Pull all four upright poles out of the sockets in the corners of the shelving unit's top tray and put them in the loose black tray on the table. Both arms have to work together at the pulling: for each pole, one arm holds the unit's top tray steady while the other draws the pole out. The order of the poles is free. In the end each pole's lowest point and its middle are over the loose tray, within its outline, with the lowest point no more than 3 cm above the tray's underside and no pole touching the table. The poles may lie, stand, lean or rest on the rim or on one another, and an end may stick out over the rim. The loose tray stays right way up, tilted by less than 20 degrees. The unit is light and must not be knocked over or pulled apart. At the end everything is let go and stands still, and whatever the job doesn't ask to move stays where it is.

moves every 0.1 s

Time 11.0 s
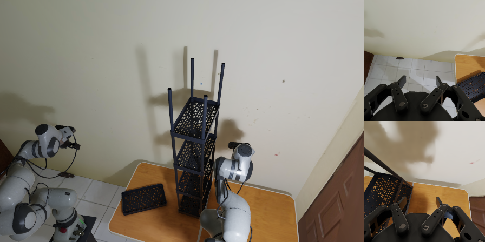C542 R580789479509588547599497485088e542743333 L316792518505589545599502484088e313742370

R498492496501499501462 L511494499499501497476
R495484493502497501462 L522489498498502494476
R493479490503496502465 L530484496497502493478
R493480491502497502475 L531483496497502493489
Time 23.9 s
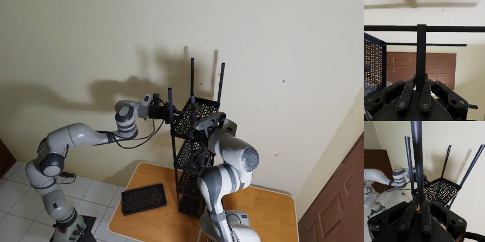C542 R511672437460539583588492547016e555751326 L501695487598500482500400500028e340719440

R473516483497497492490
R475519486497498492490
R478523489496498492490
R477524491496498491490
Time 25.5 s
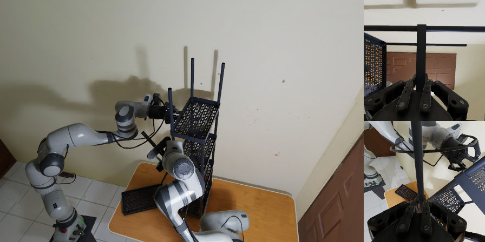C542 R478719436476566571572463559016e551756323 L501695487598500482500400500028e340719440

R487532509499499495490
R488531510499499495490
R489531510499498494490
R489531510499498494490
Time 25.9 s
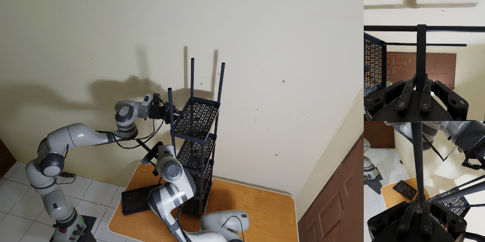C542 R473732441481569570567457561016e549757322 L501695487598500482500400500028e340719440

R488532511499498494490
R488531511499498494490
R488531511499498495490e500495503
R489531511499498495490e500494503
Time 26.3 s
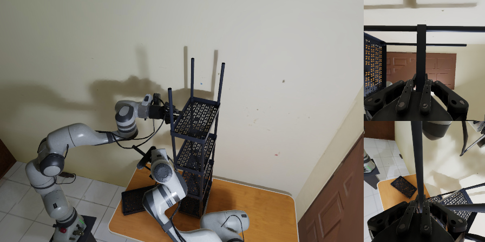C542 R468746445485572568562453563016e548756323 L501695487598500482500400500028e340719440

R489532511498497494490
R489531510498497494490
R489530511499498494490
R489531512499498494490
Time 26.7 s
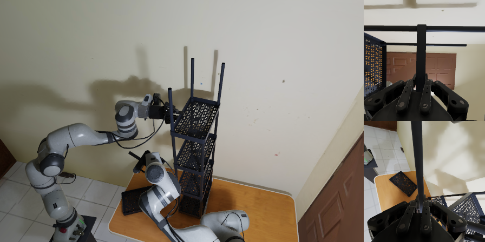C542 R463759450490575566555449566016e546753325 L501695487598500482500400500028e340719440

R489532512499498493490
R489531511498497494490
R490531511498497494490
R490531511498497494490
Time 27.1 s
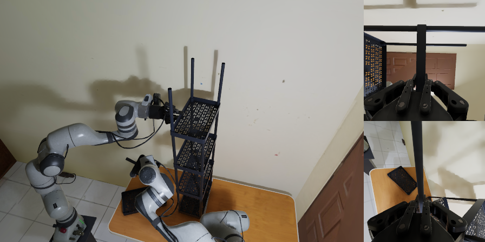C542 R459773454495577563547446570016e542750328 L501695487598500482500400500028e340719440

R489532512498498494490
R489531512498498494490
R490531512498497494490
R490531512498497494490
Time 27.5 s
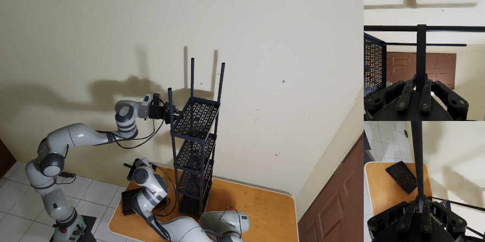C542 R454786459500580560540445573016e536746332 L501695487598500482500400500028e340719440

R491532512498497493490
R491532513498497493490
R490531512498496494490
R490530512498496494490
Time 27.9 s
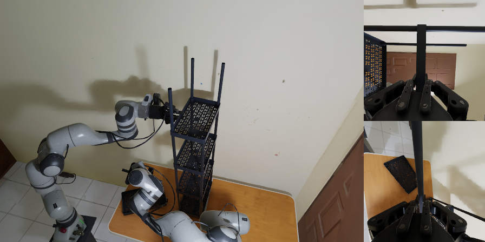C542 R450800464505582558530444577016e529742338 L501695487598500482500400500028e340719440

R490531512498496494490
R490531512497496494490
R490531512497496494490
R491531512497496494490
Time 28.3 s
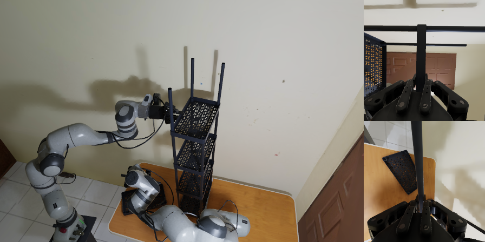C542 R446813468509583554521445581016e521739346 L501695487598500482500400500028e340719440

R490532512497495494490
R490532512497495494490
R490531512497495494490
R491532512497495494490e480497525
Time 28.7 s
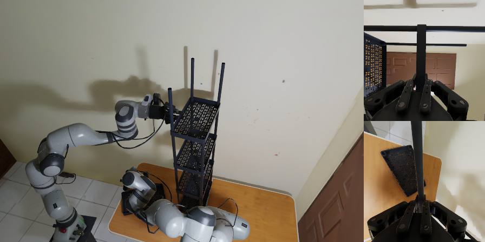C542 R443827473513585551510448585016e512738355 L501695487598500482500400500028e340719440

R491532512497495494490e480499525
R491532512497495495490
R490533512497494495490
R491534511496494495490
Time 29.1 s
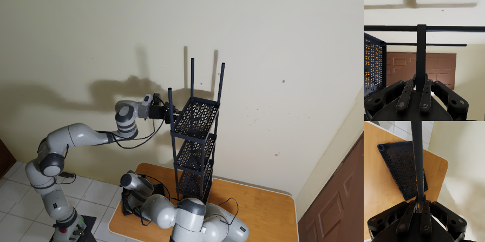C542 R439841477515586548499451587016e503739364 L501695487598500482500400500028e340719440

R492533511496494495490
R491532512496494495490
R491534512496494495490
R493535512497495495490
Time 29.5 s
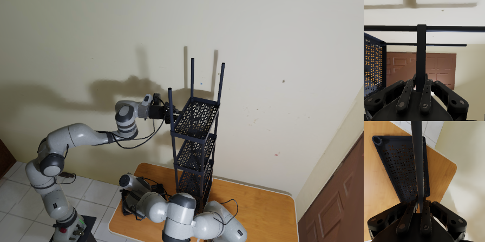C542 R436855482518588545488457589016e495744373 L501695487598500482500400500028e340719440

R495532513497496496490
R497528510497496497490
R497521507498497498490
R499517506
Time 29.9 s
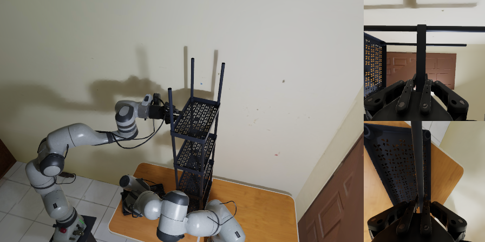C542 R434865486519588543482460590016e488749378 L501695487598500482500400500028e340719440

R500515505499498499490
R501514505
R502511506
R501509504500499499490
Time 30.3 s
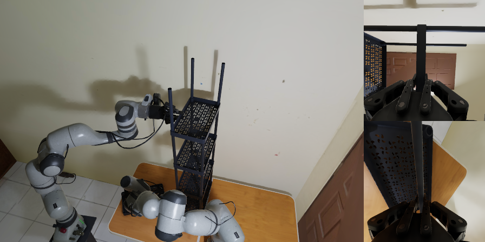C542 R435869488519589542480461590016e486752381 L501695487598500482500400500028e340719440

R501509502
R501508502499499499490
R501508503
R501508504
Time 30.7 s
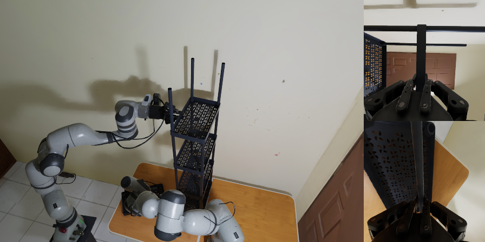C542 R435872489519589542479462590016e485753382 L501695487598500482500400500028e340719440

R501506502
R501504500
R500501500
hold
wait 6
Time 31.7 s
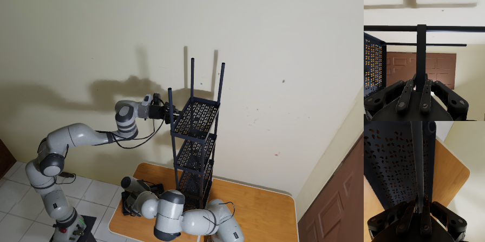C542 R435873489519589542479462590016e484754383 L501695487598500482500400500028e340719440

R501509505500499499490
R502515509
R501517510
R500513507
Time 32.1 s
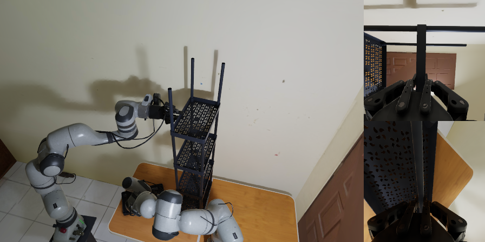C542 R436879493520589542478463590016e482758385 L501695487598500482500400500028e340719440

R500509503499500500490
R501509503
R500508504
R499504502
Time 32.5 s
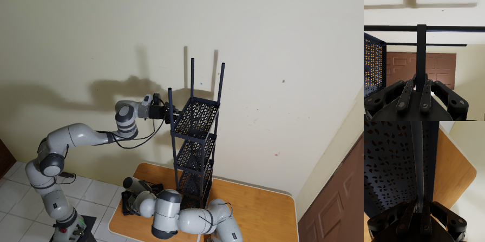C542 R436882494520589541478463590016e481759387 L501695487598500482500400500028e340719440

R500504501
R501506502
R501508503
R500506503
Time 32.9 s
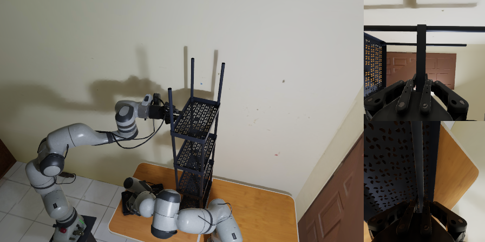C542 R437884495520589541478463590016e480761387 L501695487598500482500400500028e340719440

R499502501
hold
hold
hold
R499500499500499500516
